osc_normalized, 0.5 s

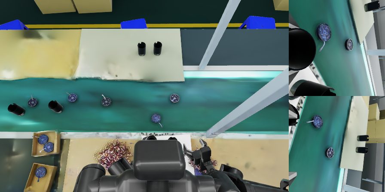R 226 -214 200, 83 25 -50, 29 -96 0, 88. L 252 6 72, 73 -46 -51, -54 -84 -1, 61. Camera 45 30 1313, 38 2 -92, 1 -100 -2

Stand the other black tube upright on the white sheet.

[0.000, -0.010, 0.010, 0.002, -0.004, 0.000, -0.66, -0.001, -0.004, -0.006, -0.001, -0.004, 0.003, 0.09]
